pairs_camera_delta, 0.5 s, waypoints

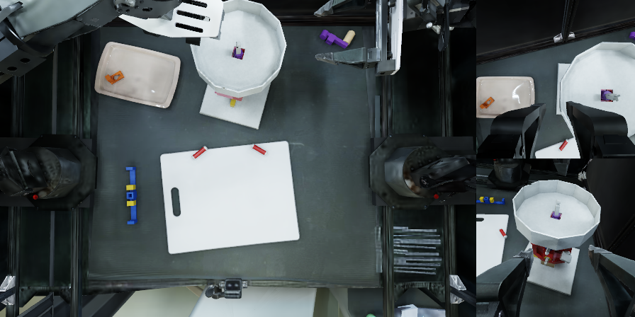R 139 -204 410, -94 1 33, -4 -100 -8, 61. L -90 -216 418, 7 -30 95, 97 23 0, 25. Camera 701, 1 -3 -100

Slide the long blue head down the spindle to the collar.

R: position x=+0 y=-1 z=+1 rotation rx=-0.4 ry=-0.1 rz=+0.2 grip=+1 | L: position x=-74 y=+92 z=+19 rotation rx=-16.3 ry=-1.1 rz=-6.0 grip=+8
